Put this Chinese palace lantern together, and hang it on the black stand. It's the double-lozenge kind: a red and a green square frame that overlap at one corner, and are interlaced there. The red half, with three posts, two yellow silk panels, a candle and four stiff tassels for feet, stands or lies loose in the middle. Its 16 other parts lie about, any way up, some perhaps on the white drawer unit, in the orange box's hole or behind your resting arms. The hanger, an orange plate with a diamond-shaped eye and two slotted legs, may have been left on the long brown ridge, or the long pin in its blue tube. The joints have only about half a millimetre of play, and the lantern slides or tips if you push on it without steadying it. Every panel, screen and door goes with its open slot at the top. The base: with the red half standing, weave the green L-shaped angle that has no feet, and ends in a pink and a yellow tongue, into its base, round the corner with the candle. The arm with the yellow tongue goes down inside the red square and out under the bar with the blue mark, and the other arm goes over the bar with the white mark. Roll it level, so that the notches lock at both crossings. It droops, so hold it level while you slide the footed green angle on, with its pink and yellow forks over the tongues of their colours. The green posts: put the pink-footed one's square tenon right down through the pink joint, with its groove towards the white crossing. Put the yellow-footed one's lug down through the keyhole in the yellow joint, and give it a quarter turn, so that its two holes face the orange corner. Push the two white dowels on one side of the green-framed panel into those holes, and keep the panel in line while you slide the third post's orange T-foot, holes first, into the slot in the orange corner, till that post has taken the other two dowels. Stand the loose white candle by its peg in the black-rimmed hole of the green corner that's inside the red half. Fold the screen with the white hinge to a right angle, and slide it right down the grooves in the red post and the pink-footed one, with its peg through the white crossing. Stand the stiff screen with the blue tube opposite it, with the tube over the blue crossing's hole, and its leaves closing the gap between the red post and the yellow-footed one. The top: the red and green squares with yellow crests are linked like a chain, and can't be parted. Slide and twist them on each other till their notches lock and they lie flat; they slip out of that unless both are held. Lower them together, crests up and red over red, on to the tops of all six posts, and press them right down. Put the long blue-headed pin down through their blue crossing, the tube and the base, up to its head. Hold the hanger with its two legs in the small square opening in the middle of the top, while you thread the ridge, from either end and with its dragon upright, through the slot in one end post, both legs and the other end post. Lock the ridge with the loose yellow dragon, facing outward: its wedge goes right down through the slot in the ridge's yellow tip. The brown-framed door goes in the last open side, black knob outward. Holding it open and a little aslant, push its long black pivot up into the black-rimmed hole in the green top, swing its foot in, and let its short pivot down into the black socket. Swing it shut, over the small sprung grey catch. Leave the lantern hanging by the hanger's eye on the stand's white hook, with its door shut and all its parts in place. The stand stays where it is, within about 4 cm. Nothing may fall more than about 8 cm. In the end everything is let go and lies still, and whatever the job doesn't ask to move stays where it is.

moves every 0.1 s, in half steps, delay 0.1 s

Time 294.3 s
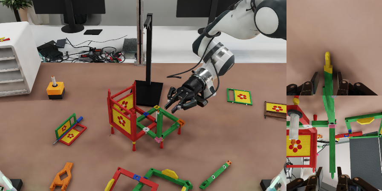C536 R525658439431526433569500428028e596550412 L308705437499600499560502580035e345540400

L504496498500500500466
L504498496500500500482
L506500494500500500484
L506500494500500500484
L504500494500500500484
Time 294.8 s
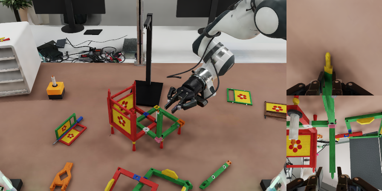C536 R525658439431526433569500428028e596550412 L308705437499600499560501580015e346540400

hold
hold
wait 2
L498480502
L498460502
L500442500
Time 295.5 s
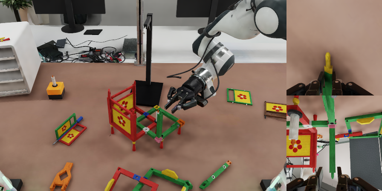C536 R525658439431526433569500428028e596550412 L308704437499600500560501580015e347539398

L502430496
L504444494
L506462494
L508484494
L508498494
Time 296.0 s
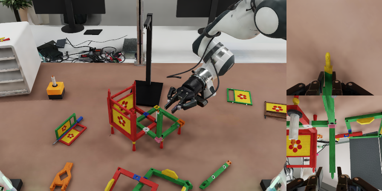C536 R525658439431526433569500428028e596550412 L308695437499600502560500580015e352536389

L504504494494500500490
L502504496494500500490
hold
hold
L496500502
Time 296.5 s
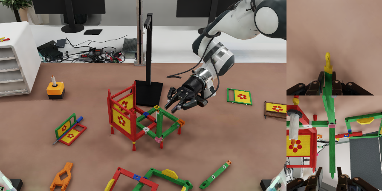C536 R525658439431526433569500428028e596550412 L309695436499600500560501580015e353535387

L494500504
L494500504
L494500504
L496500504
L498502502
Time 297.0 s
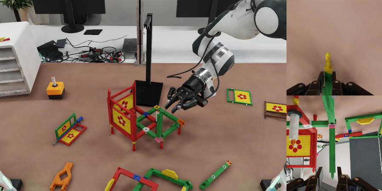C536 R525658439431526433569500428028e596549411 L309694436499600499560501580015e353535387

hold
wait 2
R510474508514498500500 L520466500496494490490
R522446518530496502500 L542428500492488480490
R528408520542496500500 L570396504492484476490
R534378516550494500500 L592374512498482476490
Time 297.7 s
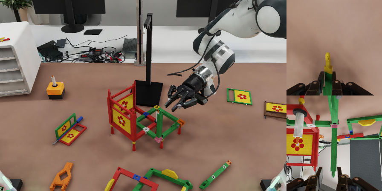C536 R525656441431530434570505429028e599547409 L311692435504600493558503581015e355535384

R532352502554494500500 L616374515504484478490
R530342492552496500500 L632382513506484480490
R526340484550498498505 L640394509506486482490
R522344480548498498505 L646404505506486482490
R516350478548498498507 L648412503506488482490
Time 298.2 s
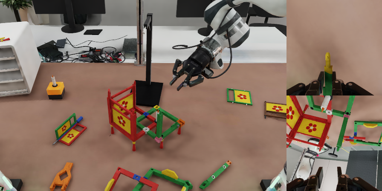C536 R529631444432548444572528437030e621536392 L328671437517598489551501586015e367534364

R510354478548498496500 L648416503506488482490
R504356478550498496500 L648418503506488484490
R500358480550500496500 L648422503506488484490
R498372484548500496500 L636430503506490486490
R498386488544502496500e552514426 L624440501506492486490
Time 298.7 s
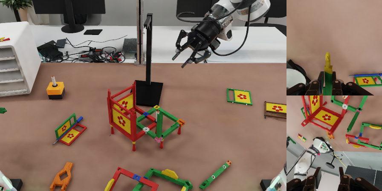C536 R528604439433561457574546450034e643534376 L352656437526596488545499589015e375538347

R498400494540502496500e534512436 L612448501506492488490
R494410502540502496500 L608452503506492486490
R492416508540502494500 L608452503506492486490
R488418510540504494500 L608452505506492486490
R484424508540504494500 L608450505506492488490
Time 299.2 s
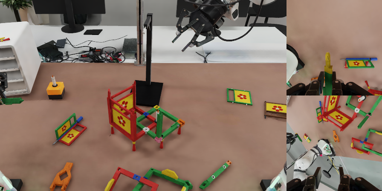C536 R526587434433568470574557463034e652536366 L369647437532594487541498591015e377543336

R482430508542504496500 L608446507506492488490
R482434508542504496500 L608444507506494488490
R480446510542504496500 L608444509506494486490
R478456512540506496500 L610444509506494486490
R476464514540506496500 L608446507504492486490e512522470
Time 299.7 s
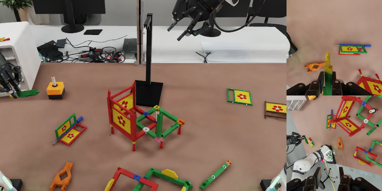C536 R521578432433573484574564478034e654537362 L385639437536592488537497593015e376546330

R472480516540506498500 L608446507504492486490e512520472
R470494518542504498500 L608446507504492486490
R472506518540504498500 L606448507504494486490
R484506518532504496500 L608448505504494486490
R496502518522502496500 L610448505504494484490
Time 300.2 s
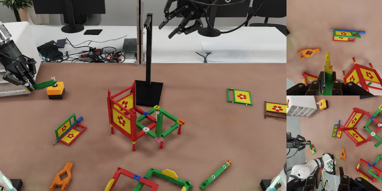C536 R514577432433574499574567491034e653538360 L402631437541590488534497594015e376548327

R506494520516504498500 L610448503502494484490
R508490522514504498500 L610450503502494484490
R508488520512504498500 L610450503502492484490
R508488518512504498500 L610452505502492484490
R506488512510502498500 L610452505502492484490
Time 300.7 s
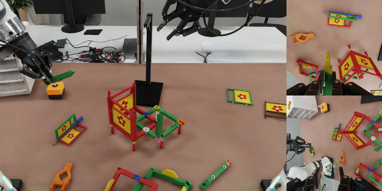C536 R514578433433574503574567494034e652538359 L419623437546588488530497595015e374549326

R504490506506502500500 L610454509502492484490
R502492502 L610456511502492484490
R500494500 L612458513502492484490
L614460515502492482490
L614462517500492482490
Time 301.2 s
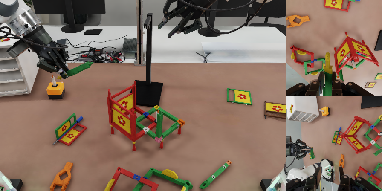C536 R514576434433574506574567496034e652538357 L435616435551585490526496596015e374549326

L616464519500492482490
L618464519498492482490
L618464519498492480490
L618466517496492480490
L618468517496490480490
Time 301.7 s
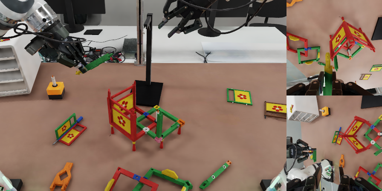C536 R514576434433574506574567496034e652538357 L453610436556582491522495597015e375547328

L618470517496490480490
L620474517496490478490
L620476515496490476490
L612480515496490476490
L588484514496490480490
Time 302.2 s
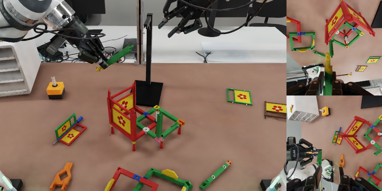C536 R514576434433574506574567496034e652538357 L471606436563577492517496598015e376545333

L576492514496490480490
L568496514496490480490
L564498514496490480490
L558500512496490482490
L552500514498490484490
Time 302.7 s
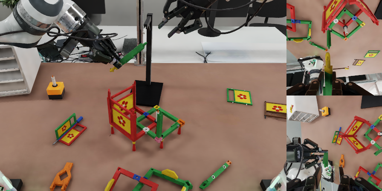C536 R514576434433574506574567496034e652538357 L482606436568573493513497599015e378543336

L546498514498492484490
L542496514498492486490
L540496514498492486490
L540496514498492486490
L538498514498492486490
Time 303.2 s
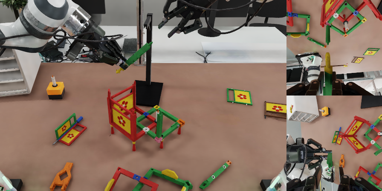C536 R514576434433574506574567496034e652538357 L486606436571570493511498599015e378542338

L532498514498492488490
L524496514500494488490
L520494514500494490490
L518494514500494490490
L518494514502494490490
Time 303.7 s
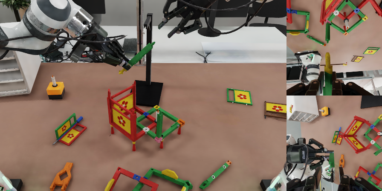C536 R514576434433574506574567496034e652538357 L489607436572569494509499600015e379542339

L516496510502496492490
L510498506502500494490
L506500504
hold
hold
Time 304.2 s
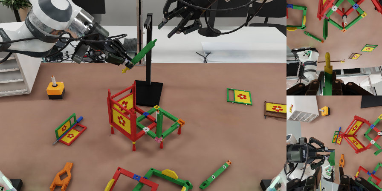C536 R514576434433574506574567496034e652538357 L491606437575566495507499600015e379541340

hold
hold
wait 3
R482520504
R470536506502498498500
R466542506
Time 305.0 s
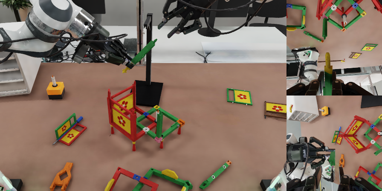C536 R514577434433574506574567496034e652538358 L491606437575566495508498600015e379541341

R462546508
R466542506
R470534504
R476528502
R480522500
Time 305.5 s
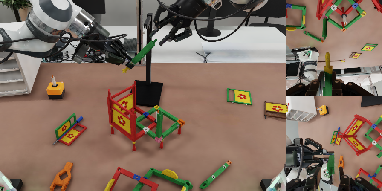C536 R508584436435576506576565496034e647536362 L491606437575566495508498600015e379541341

R484518500
R486516500
R486516498
R484516498
R486516498
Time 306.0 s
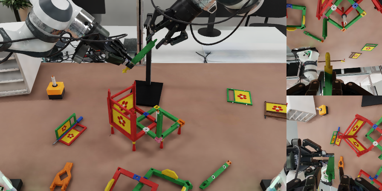C536 R505587436435576506576565496034e645535364 L491606437575566495508498600015e379541341

R490512498
R494508498
R498504498
hold
hold
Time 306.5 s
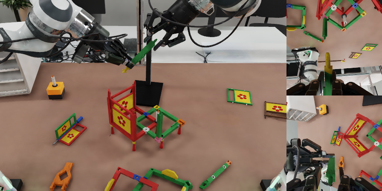C536 R503588436435575506575566496034e643535364 L491606437575566495508498600015e379541341

R504506498
R506506500
R506504500
R506502502
R506498502
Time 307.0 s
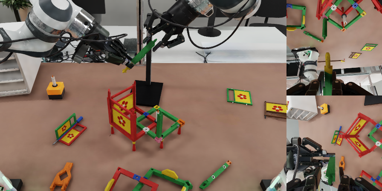C536 R503589436434575506575566497034e643535364 L491606437575566495508498600015e379541341

R506498502
R504498500
R504498498
R504498496500500498466
R504498496500500498466
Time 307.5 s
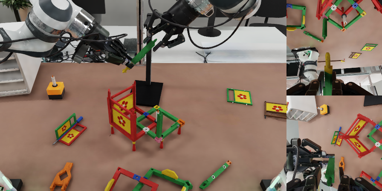C536 R503589436434575506575566497034e643535364 L491606437575566495508498600015e379541341

R504498496500500498467
R504498498500500498481
R504498498500500498484
R504498498500500498484
R504498498500500498484
R504498498
R504498498
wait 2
L496502502
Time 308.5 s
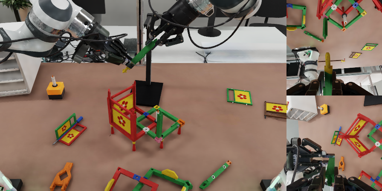C536 R503589436434575506575566497016e643535364 L491606437575566495508498600015e379541340

L496502502
L496502504
L496502504
L496502504
L496502504
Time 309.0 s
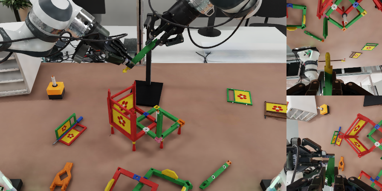C536 R503589435434575506575566498016e643535363 L491606437575566495508498600015e379541340

L496504504
L496504504
L496504504
L496504504
L496504504
L496504504
L496504504
L496504504500498500514
L496504504500498500514
L496504504500498500514
R498498504 L498502502500498500506
R492498502 L502498496
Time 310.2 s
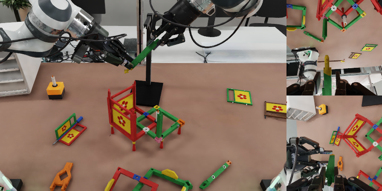C536 R505589436435576506576565497016e644535363 L490606438575566495507499600029e379541340

R490502500 L506496494
R490502500 L506496494
R490502500 L506496494
R490502500 L506498496
R490502500 L506500496
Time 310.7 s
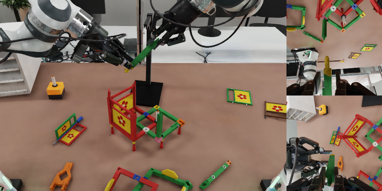C536 R505589436435576506576565497016e644535363 L490606438575566496507498600029e379541340

R490502500 L506500496
R492504500 L504500498
R494504500 L504500498
R496504502
R498504502
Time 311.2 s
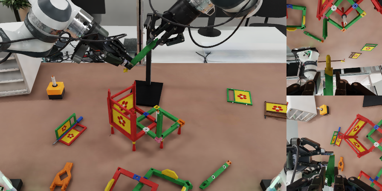C536 R504589436435576507576565498016e644535363 L490606437575566495508498600029e379541340

R498500500
hold
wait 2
R502500508502488492490 L484486502
R504502514506476480490 L468472504
R510524534508466472490 L452458504
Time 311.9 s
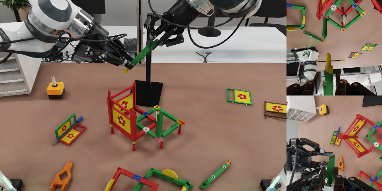C536 R504590436436576506576565499016e643534364 L490606438575566496507498600029e379542339

R510542558512460466490 L440450500
R504540556510468472490 L446464494
R504552562510472474490 L446476490500502508500
R506560562510474474490 L446482488500504510500
R512566564510472474490 L444482488500504510500
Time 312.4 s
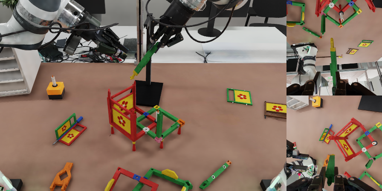C536 R506597443447585499584553515016e636533371 L485597439578563497506498600029e377543336

R516570568510472474490 L452488490498504510500
R518572570508472474490 L462498490498502508500
R520574572508472474490 L472506490498502508500
R516552556506478480490 L476510490498504510500
R516552556506480482490 L476510490498504508500
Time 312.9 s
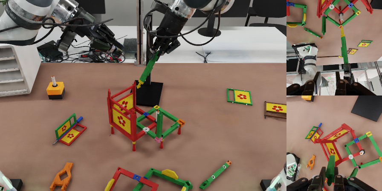C536 R508611453458591496586541529016e626533379 L481594439578563497506498600029e376544334

R518554558508478480490 L476508490500504508500
R524564564508476478490 L480506492500502508500
R522548554506482482490 L486504494
R520554556506480480490 L492502496
R522558558506478480490
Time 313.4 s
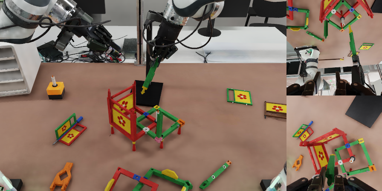C536 R509622461467594495586533539016e618534385 L479595438575566495507499600029e375544333

R524566564508476478490
R520550554506480482490
R520556556506480480490
R520560558506476478490
R522562560506474476490
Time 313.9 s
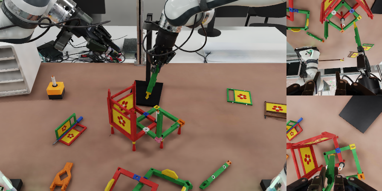C536 R511633469476597495584523549016e610537392 L478595438575566496507498600029e375545333

R520552552504478480490
R520546548504480480490
R520538542504480480490
R520532538504480480490
R518526534504482482490
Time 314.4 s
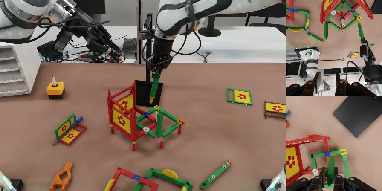C536 R513644475486599496580513559016e603540397 L478595438575566496507498600029e375545333

R518522532504484484490
R518516528502486486490
R518512524502486486490
R518512522502484486490
R516512522504482484490
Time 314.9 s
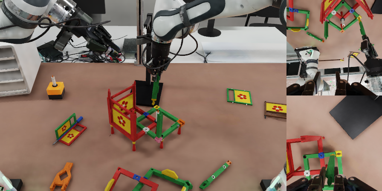C536 R514649478492600498576507564016e599543400 L478595438575566496507498600029e375545333

R516514520504482482490
R514510516502484484490
R510506514502488488490
R510500512500492492490
R512496512500494492490
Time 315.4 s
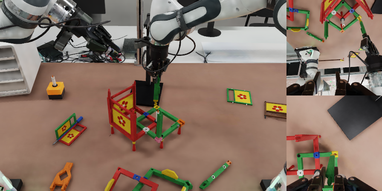C536 R514652480497600499573502569016e597544402 L478595438575566496507498600029e375545333

R512494510500494492490
R512494510500494494490
R510496510500494494490
R508498508
R506500506
